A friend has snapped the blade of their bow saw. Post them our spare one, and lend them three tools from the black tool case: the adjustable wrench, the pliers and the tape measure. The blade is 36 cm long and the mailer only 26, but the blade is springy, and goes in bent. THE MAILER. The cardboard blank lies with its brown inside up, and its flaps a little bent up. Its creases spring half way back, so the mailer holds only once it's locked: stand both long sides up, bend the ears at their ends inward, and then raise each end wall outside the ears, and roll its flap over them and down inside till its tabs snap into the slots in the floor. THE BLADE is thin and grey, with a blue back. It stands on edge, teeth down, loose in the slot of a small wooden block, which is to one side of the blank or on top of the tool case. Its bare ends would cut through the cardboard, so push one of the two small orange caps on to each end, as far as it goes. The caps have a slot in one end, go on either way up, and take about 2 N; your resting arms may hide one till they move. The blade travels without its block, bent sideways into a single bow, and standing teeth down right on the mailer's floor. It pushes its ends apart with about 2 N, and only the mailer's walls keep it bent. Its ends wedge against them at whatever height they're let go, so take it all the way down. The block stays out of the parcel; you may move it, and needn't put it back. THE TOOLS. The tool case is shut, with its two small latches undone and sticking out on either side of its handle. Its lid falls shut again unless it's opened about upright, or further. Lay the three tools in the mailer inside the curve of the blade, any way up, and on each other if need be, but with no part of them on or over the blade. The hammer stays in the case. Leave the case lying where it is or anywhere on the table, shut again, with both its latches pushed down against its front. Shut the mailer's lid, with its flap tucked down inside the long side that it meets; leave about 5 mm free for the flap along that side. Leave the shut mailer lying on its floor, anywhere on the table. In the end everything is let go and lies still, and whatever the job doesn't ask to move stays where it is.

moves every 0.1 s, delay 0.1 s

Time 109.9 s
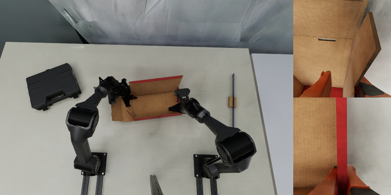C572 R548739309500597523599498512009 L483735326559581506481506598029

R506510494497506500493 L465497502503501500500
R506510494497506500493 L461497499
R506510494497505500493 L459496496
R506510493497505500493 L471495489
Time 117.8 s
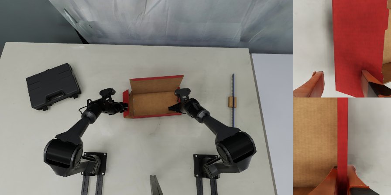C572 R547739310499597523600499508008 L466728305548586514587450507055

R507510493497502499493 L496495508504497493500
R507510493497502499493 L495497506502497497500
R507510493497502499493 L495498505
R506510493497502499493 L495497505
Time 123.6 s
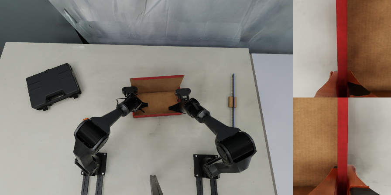C572 R548739310499597524600499508008 L480738308499600507600500508008

R506510493497502499493 L500508498498496501492
R506510493497502499493 L499508497498496502492
R506510492497502499493 L499508497498496502492
R506510492497502499493 L499508497498496501492
R506510493497502499493 L500507498498496501492
R506510493496502499493 L500508498498496501492
R506510493497502499493 L499508497498496502492
R506510493497502499493 L500508498498496501492
R506510493497502499493 L500507498498496501492
R506510493497502499493 L500507498499496501492
R506510493497502499493 L500508498498496501492
R502509488497504499493 L496507498498498501492
R498509484497506499493 L491506498498500501492
R495508480496508499493 L489505499498503501492
R492508476496510499493 L486504498498504502492
R492507475496510499493 L486503497498504501493
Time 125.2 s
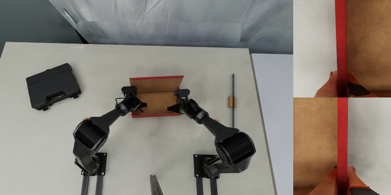C572 R546739308500597524600498505008 L478738308499600506600501505008

R493506475496510499493 L487502497499504501493
R498506480496508499525 L492502497499503501525
R503507484496506499525 L496503497499501500525
R506506489497504498517 L499502498499499500517
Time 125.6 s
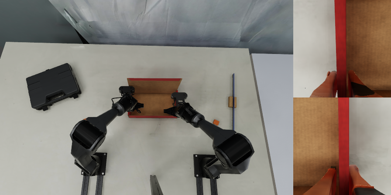C572 R541740303501598522600500496030 L474739308498600505600502500030

R508503494498502498500
R509502495
R509501496
R509501496
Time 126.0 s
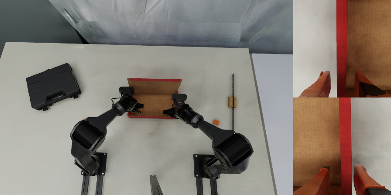C572 R541740302501598521600500495032 L474739307498600505600501501032

R509501496
R509501496
R508485496499499501500 L500484501505501496500
R508468497499498505500 L500467502509501492500
R506455498500497509500 L501455502513501489500
R503449500500497511500 L501451503514501488500
R512467492499493504518 L487471497511503492500
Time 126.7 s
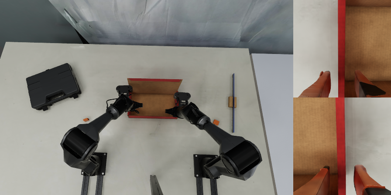C572 R542729301492598520600509495032 L475726308509598516600491500032

R523486483498489497518 L473491491508505496500
R529500478497487492509 L467505487505506499500
R532505477496486490500 L465507485504504501500
R532506478496486490500 L465504485505503501500
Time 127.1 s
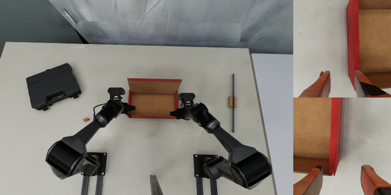C572 R548727295493599515600506507050 L465725303512597522599489495032

R531505480496486490500 L467502486505502501500
R530504482496486490500 L466502485504500501500
R530504483495485490500 L464501483503499502500
R528503485495485491500 L466501483503498502500
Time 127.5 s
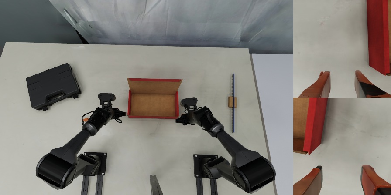C572 R556729289500600510598498521050 L453726297511596525599490495032

R527503486495485491500 L466500483503497502500
R526502486495485492500 L465500482503496502500
R525502488495485492500 L466500483503496502500
R525501490494485492500 L465501483504495503500
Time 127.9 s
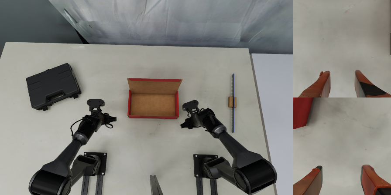C572 R562730286506600505593492537050 L441726291507596528600493499032

R525501491494484492500 L464502484506495504500
R524501492494485493500 L466502485506495504500
R525501492492483492500 L478501492505498503500
R528501493490481491500 L490500498503500502500
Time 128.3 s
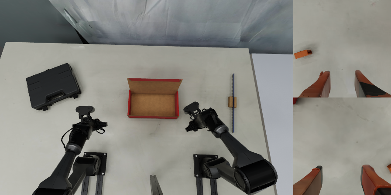C572 R567731284511599501586490550050 L431726286502595532600496506032

R530502494489479491500 L497499501
R530501496489478492500
R529499498489477493500
R529499499489477493500
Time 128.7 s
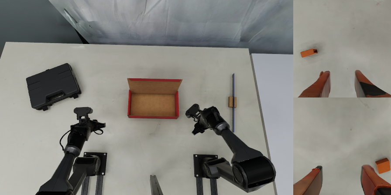C572 R576732282520598492570491571050 L429726285501594533600497505032

R528498498489479494500
R526498498490481495500
R522498497492484496500
R519498497493487496500
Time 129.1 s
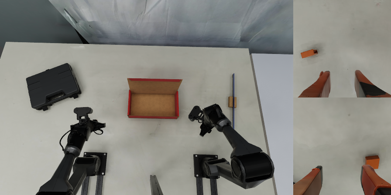C572 R583732282526596488553497585050 L429726286501594534600497505032

R517498496494489497500
R516498496494491497500
R515498495495491497500
R515499495495491497500
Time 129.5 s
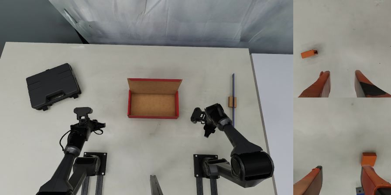C572 R586732281529595486544500590050 L429726286501594534600497505032

R513499495495492497500
R511499494496495498500
R508499494497497498500
R507499494497499498500
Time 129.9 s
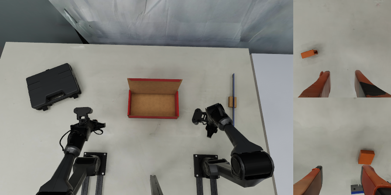C572 R588732281530594486538501592050 L429726286501594534600497505032

R507499495498499498500
R507499495498499498500
R506499495498499498500
R506499495
R506499495
R506499495
R506499495
R505499496
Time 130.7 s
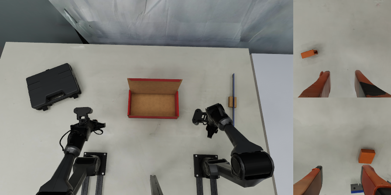C572 R588732281531594485538502592050 L429726286501594534600497505032

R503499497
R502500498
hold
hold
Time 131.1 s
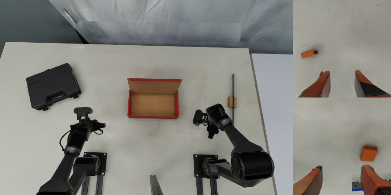C572 R590732280532593484538503593050 L429726286501594534600497505032

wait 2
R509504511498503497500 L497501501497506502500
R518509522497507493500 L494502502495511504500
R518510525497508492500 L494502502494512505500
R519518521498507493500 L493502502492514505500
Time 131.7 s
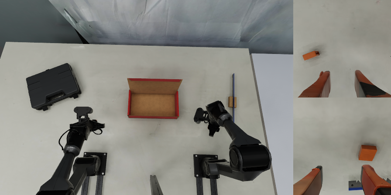C572 R594734285536591479541504591050 L428727286501595532600500496032

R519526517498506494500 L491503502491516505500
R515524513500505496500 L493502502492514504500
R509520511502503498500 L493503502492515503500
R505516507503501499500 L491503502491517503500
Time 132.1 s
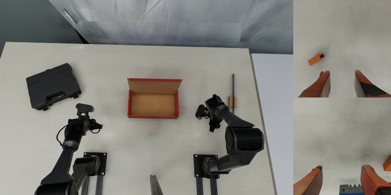C572 R599741287540588474546505589050 L425727287501597525598504480032

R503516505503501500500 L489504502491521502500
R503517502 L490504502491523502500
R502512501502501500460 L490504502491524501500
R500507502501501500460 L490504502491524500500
